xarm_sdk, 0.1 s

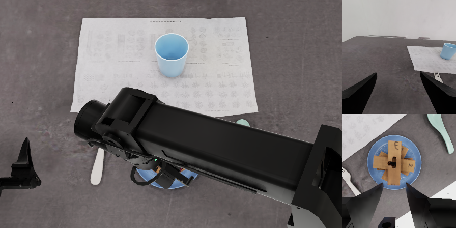R 214 9 71, 16 -14 -98, -59 -81 2, 47. L 232 289 110, 97 -2 -25, -1 -100 6, 88. Camera -7 -15 712, 45 -1 -89, -1 -100 1
right.set_servo_cartesian([213.8, 9.4, 71.0, 178.8, -12.2, -36.1])
right.set_gripper_position(451)
left.set_servo_cartesian([231.5, 288.9, 109.6, 166.0, -75.3, 13.1])
left.set_gripper_position(850)

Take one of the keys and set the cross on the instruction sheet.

right.set_servo_cartesian([217.5, 9.2, 61.2, 179.3, -12.2, -36.0])
right.set_gripper_position(444)
left.set_servo_cartesian([231.5, 288.9, 109.7, 166.0, -75.3, 13.1])
